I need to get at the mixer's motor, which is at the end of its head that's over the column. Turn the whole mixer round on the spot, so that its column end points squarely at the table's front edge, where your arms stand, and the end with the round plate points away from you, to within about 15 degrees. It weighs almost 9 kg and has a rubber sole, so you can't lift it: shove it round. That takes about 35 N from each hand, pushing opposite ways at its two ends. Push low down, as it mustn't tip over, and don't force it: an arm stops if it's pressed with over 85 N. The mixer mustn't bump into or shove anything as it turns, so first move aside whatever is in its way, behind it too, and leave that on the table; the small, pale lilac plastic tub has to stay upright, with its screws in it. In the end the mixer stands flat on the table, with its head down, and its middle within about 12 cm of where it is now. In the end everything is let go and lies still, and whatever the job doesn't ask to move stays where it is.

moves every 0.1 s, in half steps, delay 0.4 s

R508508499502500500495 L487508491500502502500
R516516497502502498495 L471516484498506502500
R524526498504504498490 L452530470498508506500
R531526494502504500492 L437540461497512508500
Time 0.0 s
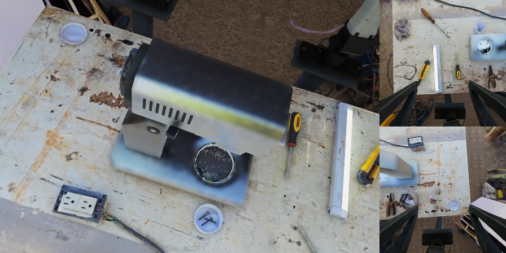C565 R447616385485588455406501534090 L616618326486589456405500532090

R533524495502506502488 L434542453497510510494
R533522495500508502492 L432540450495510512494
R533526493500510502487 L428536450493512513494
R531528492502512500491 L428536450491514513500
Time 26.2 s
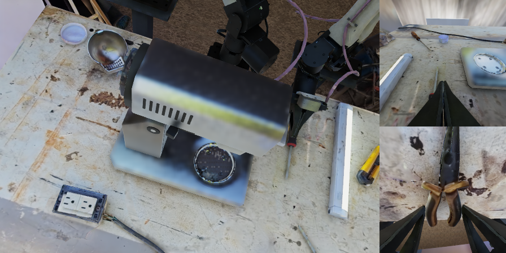C565 R542683376500600501405500530064 L583672327480537409402500522000

R498506500
R500506500
R500506500
R500506500
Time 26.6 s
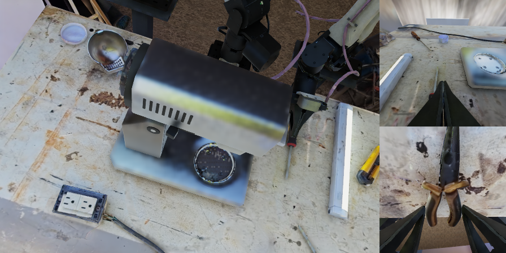C565 R542681375501600500405501530064 L583672327480537409402500522000

R500506500
R500506500
R500504500
R479502508
R459498515
R434492525
R424478528
R426468526
R426470524494498498490
R426474526 L492502503
R422478526 L485502507
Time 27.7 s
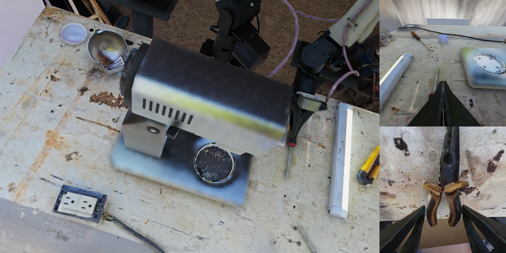C565 R534683378499600502405498531064 L583672327480537409402500522000

R420478522 L481502509
R418478519 L481506511
R418478517 L481514513502494498500
R416478519502496502490 L479518514502492498500
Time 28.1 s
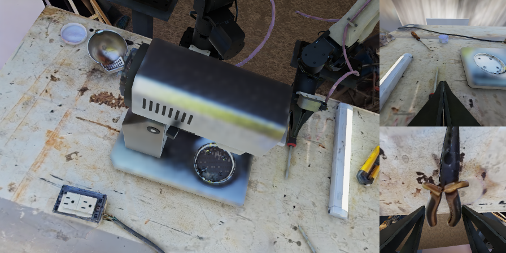C565 R520678382501600500405500532064 L582671328479537409403500523000

R416478515504496502490 L479522516504492496500
R417478513504494502490 L479520516504492498500
R417480507504492502490 L481522515502492498500
R419480504504492502490 L481526515502492498500
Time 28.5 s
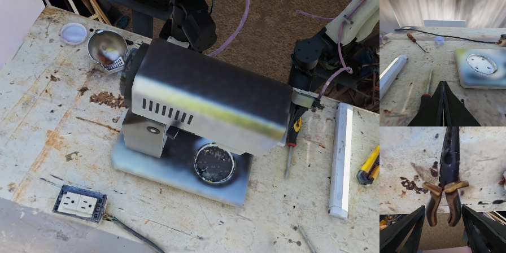C565 R509674383501600498406502534064 L577670329477536410403499524000

R422480498504492500490 L481528515502490496500
R425478490504490500490 L481524515502490498500
R428472476500490500490 L479522514500490498500
R430474468500490500490 L483526515502492498500
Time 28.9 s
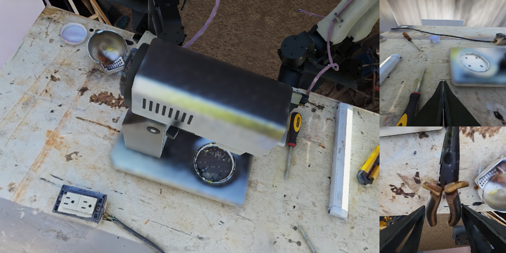C565 R493671382501600499407501536064 L570672332477537410403500525000

R431484464502490500490 L485530515502492496500
R432492466506490498490 L485530515500492498500
R433496462506490498490 L485532515500492496500
R435496459504490498490 L487534515500492496500
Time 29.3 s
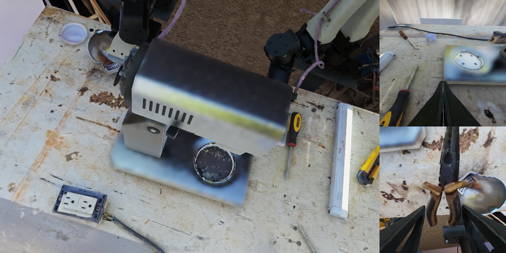C565 R479666379500600497407501536064 L564674334477537410403499525000

R437502455502490498490 L489534511500492498500
R439508455502492498490 L491536511500492498500
R441518455504492498490 L495540510500492498500
R444526453504492498490 L495536510498492498500
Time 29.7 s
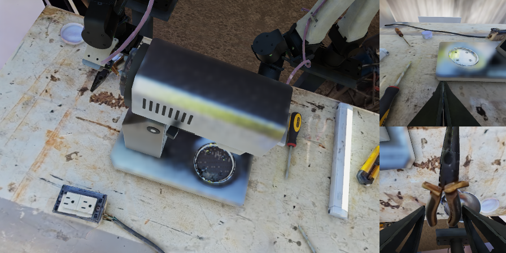C565 R468665373500600498406500535064 L560677337477538410403499525000

R450540454502492498490 L500532506498492500500
R455552456502492498490 L504526504498494500500
R465564461500494498490 L508522501498494502500
R475566464498494498490 L510520501498494502500
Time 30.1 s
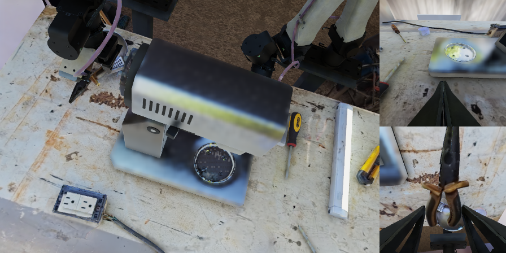C565 R457666365499600499406500534064 L556681338478538410403500524000

R484554471 L510518501498494500500
R490546475 L510514501498494500500
R496544480 L508510501498494500500
R497546486 L510510501498494500500
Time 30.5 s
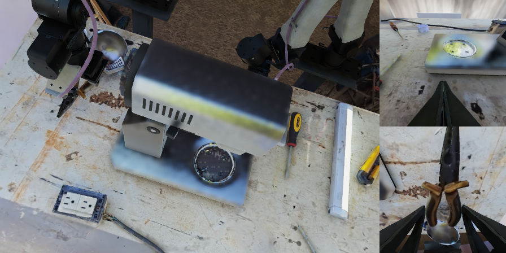C565 R450675360500600501405499532064 L555684339478539410403500524000

R500546494 L510512503498494500500
R502544500 L512514503
R504536502 L510512503
R504534502 L508504501
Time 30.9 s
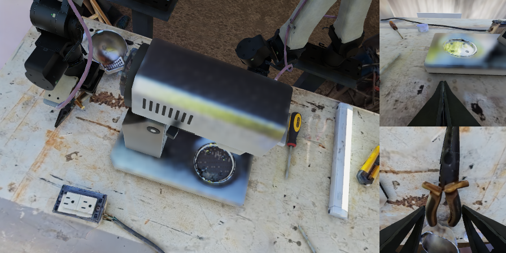C565 R448681356499600499405499530064 L555685339478538410403499523000

R506536504 L504500500
R505540506504500494490
R507540507504500494490
R507534507504500494520
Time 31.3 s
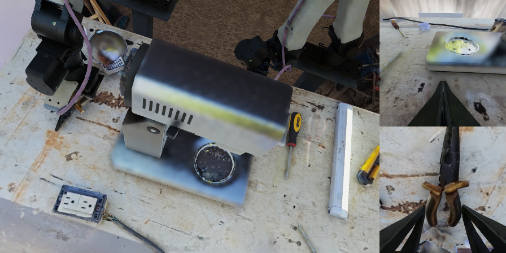C565 R447684356499600499405499530064 L556686339480538410402500522000

R507526507504500496520
R507522507502500496515
R509522509504500494500
R509522511504500494500
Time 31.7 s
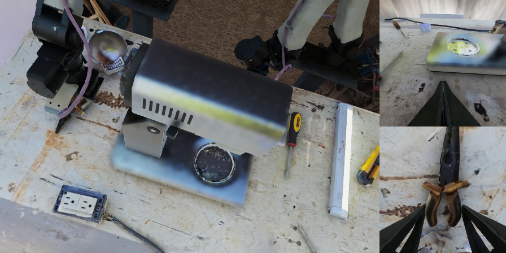C565 R447686355499600499405499530066 L556686339481537409402499521000

R509522511506500495500
R509522511504500494500
R507518509504500496500
R506510504
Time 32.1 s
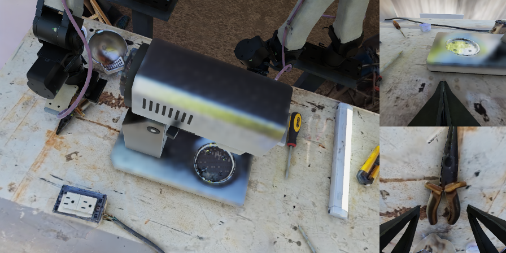C565 R447687355499600498405499530083 L556686339481537409402499521000

hold
hold
hold
hold
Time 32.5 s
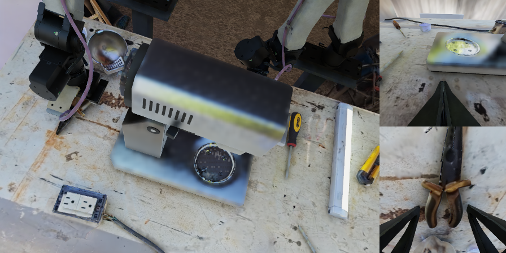C565 R447689356499600500405499530083 L556686339481537409402499521000

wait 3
R500480498
R500462498
R509444489488490495500
R520432478477480490500
R526430472467470485500
R531430468461464485500
R528444470459462483500
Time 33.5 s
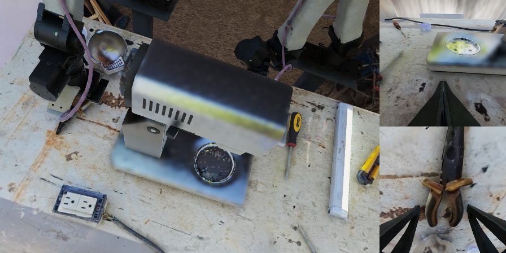C565 R447688356500600501404500530083 L556686339481537409402499521000

R528456470457460483500
R527460468455460482500
R527458466453458482500
R525452462451458482500
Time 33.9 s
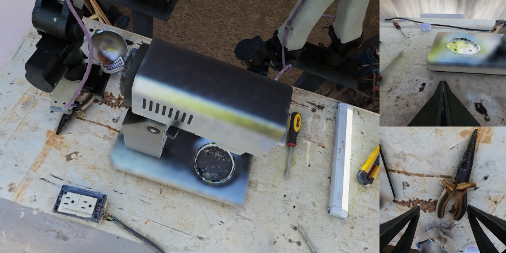C565 R451682353509599490402510517083 L556686339481537409402499521000

R525450462449458482500
R527450466449458482500
R528450470449458482500
R528448470447458482500
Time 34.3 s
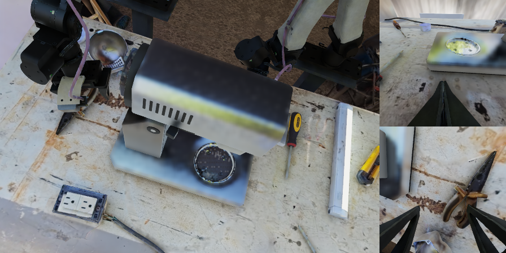C565 R455680351522595477402522497083 L556686339481537409402499521000

R528448470447458482500
R528450472447458482500
R530454474449456482500
R530460476451456480500
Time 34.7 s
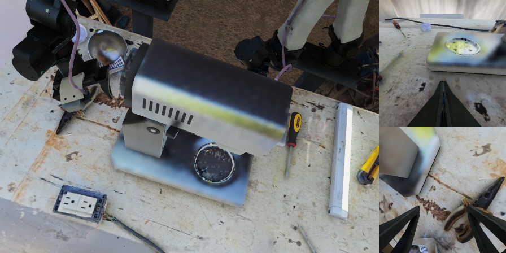C565 R458678347537586466408529476083 L556686339481537409402499521000

R528466476454456478500
R526466476454458478500
R528460478454458478500
R530456482454458476505
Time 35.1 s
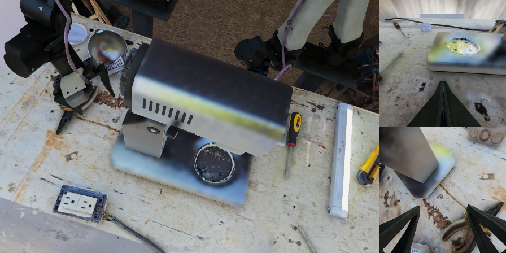C565 R462673344553573456418529450083 L556686339481537409402500521000

R532454482454458476505
R531456486456460474500
R533456489458460475500
R537454489458460473500
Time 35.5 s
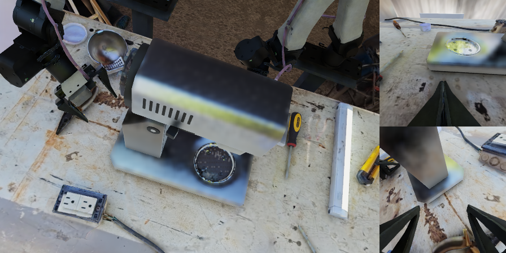C565 R464671340566560455431525432084 L556686339481537409402500521000

R541454489460462473500
R536460501472472476500
R540462503482480478500
R540466503489486481500
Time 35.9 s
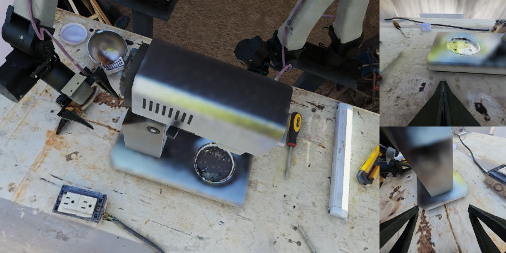C565 R467668336579545459448514416088 L556686339481538409402500521000

R537468495491488483500
R531472492493490485500
R527478494495492486500
R526478496497494486500
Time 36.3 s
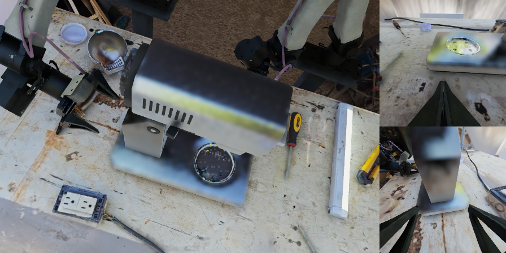C565 R470665334587534464461504408088 L556686339481538409402500521000

R524478496497494488500
R522480496499496488500
R518482497499498490500
R514484501503500490500
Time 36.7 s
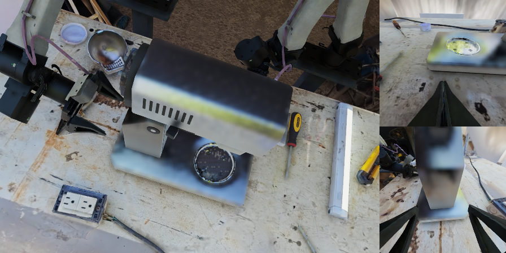C565 R473663332590529468466500406088 L556686339481538409402500521000

R510486503503500490500
R510486503503500490500
R510486503503500490500
R510488503505500490500
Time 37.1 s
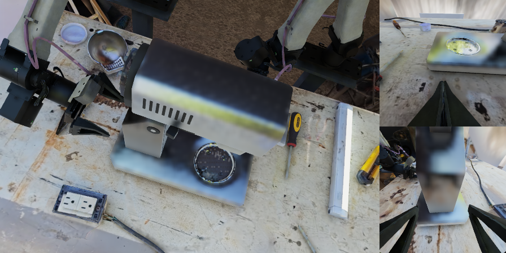C565 R475662331591528469468498405088 L556686339481538409402500521000

R508490501503500492500
R506492500
R504496500
hold
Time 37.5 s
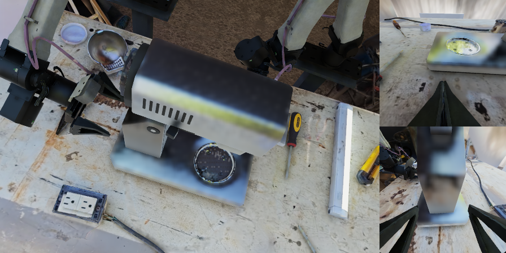C565 R475662331591526469468499405088 L556686339481538409402500521000

hold
hold
hold
R519500493 L496500480
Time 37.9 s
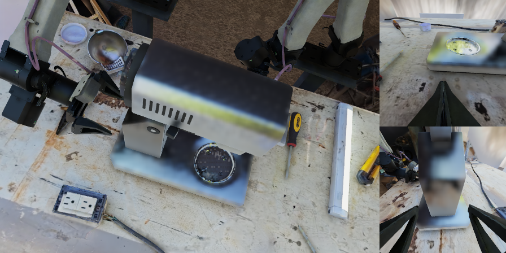C565 R476660331592524469468501405088 L556686339481538409402500521000

R539500489 L491500461
R551498486 L486498455
R550482482 L484492455
R530462474488502505500 L480488470496502504500
R530460476486502505500 L483488483496502504500
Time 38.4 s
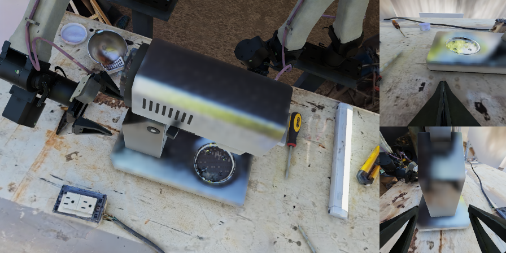C565 R477661331592524470469501405088 L556687339481538410402500521000

R519466484488502503500 L487488487
R503470490492504503500 L491486487498500506500
R495468492490504503460 L491486487498500506500
R494468496490502503460 L491486487498500506500
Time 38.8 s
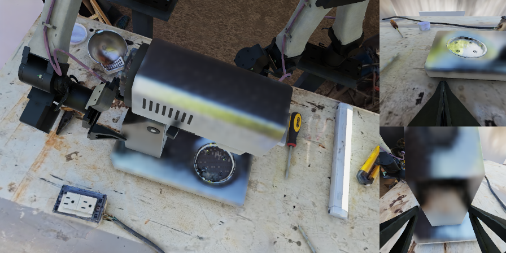C565 R485664330593524472470505405088 L555688334481539410402502521000

R499464512500504498469 L498488478496496506500
R500462524506504495469 L502490470498492506500
R502466546506512495469 L498494452498492504500
R506468571506518496490 L491496433498494502500
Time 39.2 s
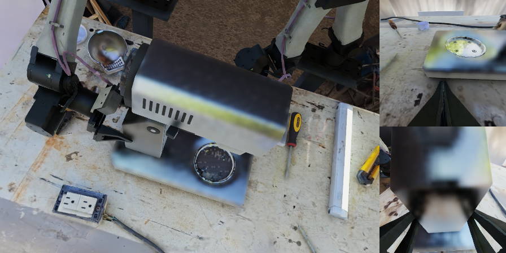C565 R486665328592525471469502405076 L555688334481539410402502522000

R523470590508522497490 L487494415498494504500
R500500500500500500490 L500500500500500500500
R500500500500500500490 L500500500500500500500
R497496488500494496490 L506496504
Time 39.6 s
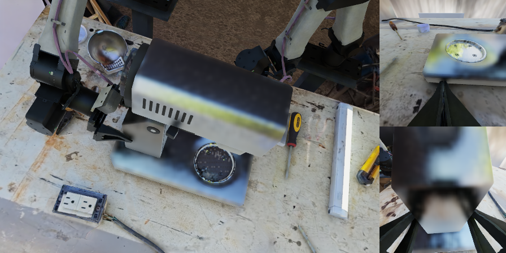C565 R486665328592523469468500405076 L554687332481538410402501521000

R495498488 L506496504
R495498490 L506496504
R495496490 L508496503
R495496488 L508496505
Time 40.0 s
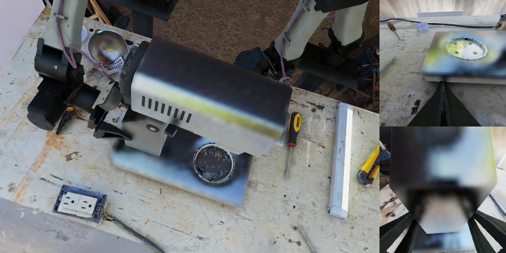C565 R487665329592524468467499406076 L554688332480539410403503523000

R495496488 L508496503
R495496488 L506496502
R495496490 L504494502
R495498488 L502494502
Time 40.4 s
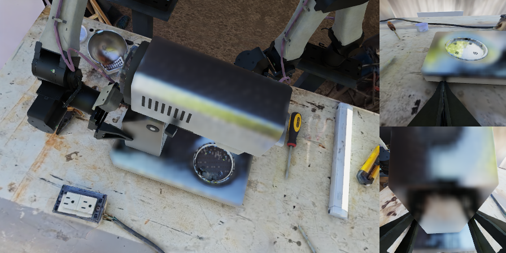C565 R487665329592525469468499405076 L554688332480539410403503523000

R493496487 L500496502
R498484502499504490490 L503486490498496504500
R501472516501506482490 L508478479497492508500
R507476539501512484490 L502478454497492508500
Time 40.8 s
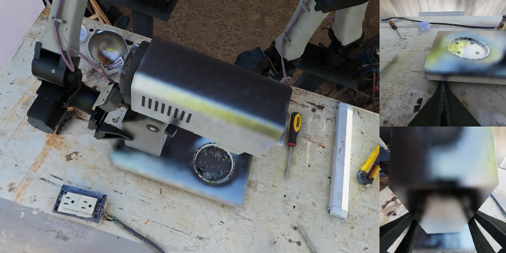C565 R487665329592525469468499405076 L555688332481539410402502521000

R511480561501518488490 L493484433498494506500
R524484580503518492490 L486490419498496504500
R536486601503516492490 L482488402498496506500
R500500500500500500490 L500500500500500500500
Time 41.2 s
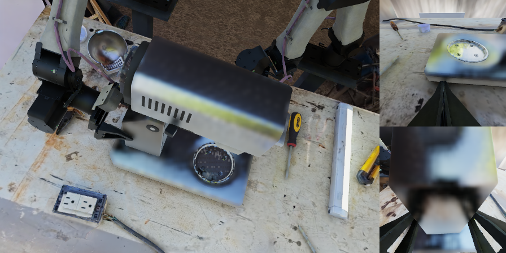C565 R487665329592522467467499406076 L555687332481538409402501521000

R500500500500500500490 L500500500500500500500
R498496496 L505498508
R496496494 L505498508
R495496494 L504496504
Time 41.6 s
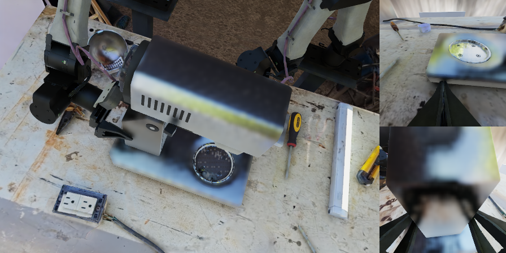C565 R487666330590521461461499408077 L555687330482540410402504521000

R496498494 L498494500
R496496494 L498496498
R496496494
R495496494
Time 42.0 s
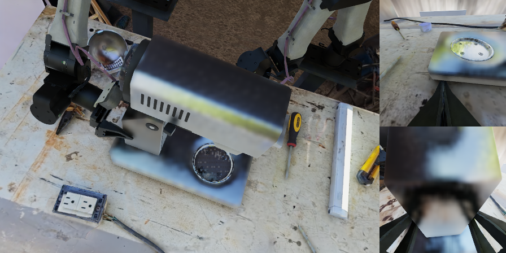C565 R487666330590521463462499407077 L557687331483540410402504520000

R496496494
R503488510504500496490 L493494491498500506500
R512478525506500495490 L487490483495502512500
R514482545506508496490 L481490458495502512500
R517486566504516498490 L475494438495502508500
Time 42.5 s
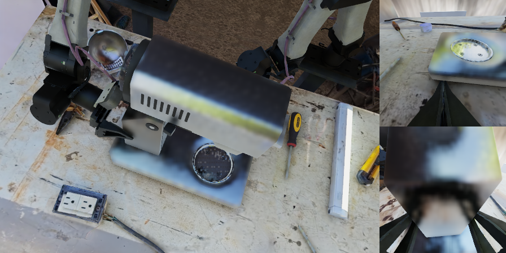C565 R487666330591521463462499407077 L557687331483539410402503520000

R529490585504520500490 L476502430
R500500500500500500490 L500500500500500500500
R500500500500500500490 L500500500500500500500
R498496496500494496490
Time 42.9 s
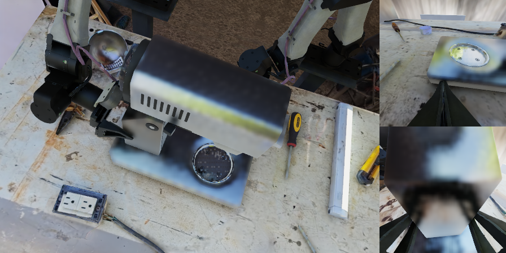C565 R488666330590520462462499408077 L556685330481537409402500520000

R491496487 L496498500
R491496487
R493496489
R491496489
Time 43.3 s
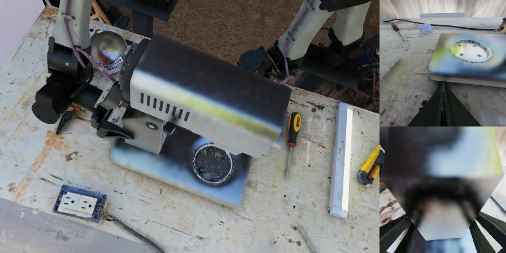C565 R488666330591516463462500407077 L556687331482538409402502521000

R491496489
R491496489
R496486502504504502490 L491498487500500504500
R501478516510504503490 L484496477497500508500
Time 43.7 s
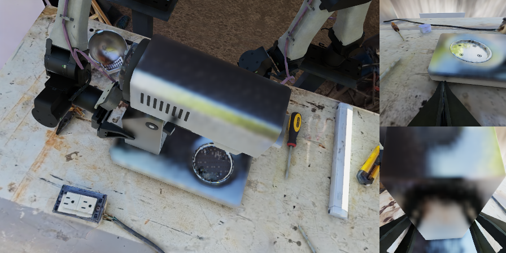C565 R488666330592517464464500407076 L556687331482538409402502521000

R507482539510510505490 L475496456497502508500
R513488559507516507490 L475502436
R530492579507520509490 L470500423
R500500500500500500490 L500500500500500500500
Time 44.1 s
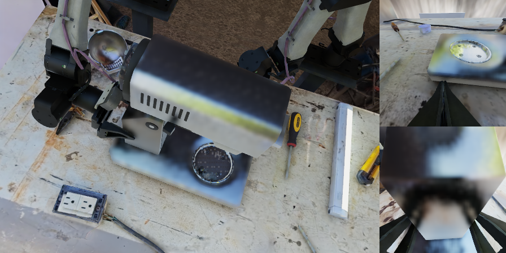C565 R488666330592517464464500407076 L556686331481538409402502521000

R500500500 L500500500
R498500500502504506490 L506496502
R498500500500504506490 L506496504
R498500500502504506490 L506498504
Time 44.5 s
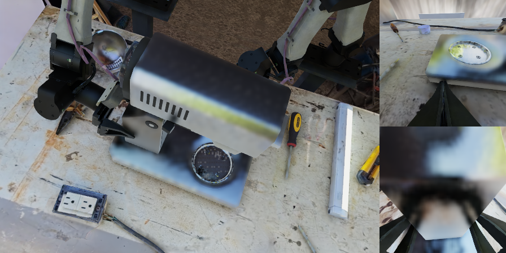C565 R489666331591518462461500408076 L555687330481538410402504522000

R496500500502504506490 L506498502
R496500500502504506490 L504498502
R498500500500504506490 L504500502
R505492514505504506490 L502498494500500506500
